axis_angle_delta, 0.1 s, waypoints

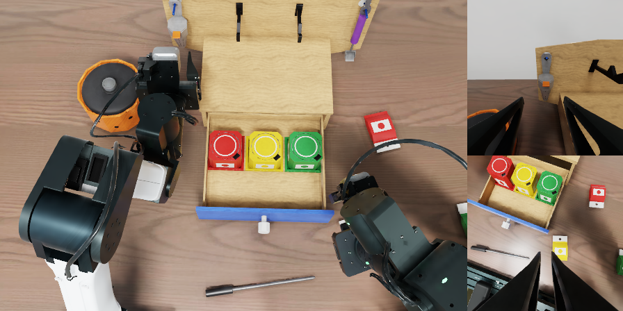R 177 -134 143, 45 17 -88, 34 -94 -1, 16. L 484 161 146, 99 -1 -11, -1 -100 1, 61. Camera 11 34 915, 35 2 -94, 1 -100 -2

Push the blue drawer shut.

right position: -0.5 0.6 -1.7; rotation: -0.04 -0.20 -0.98 8.9; gripper: 1.2
left position: -0.8 -0.3 0.6; rotation: 0.38 -0.12 -0.92 1.2; gripper: 6.2
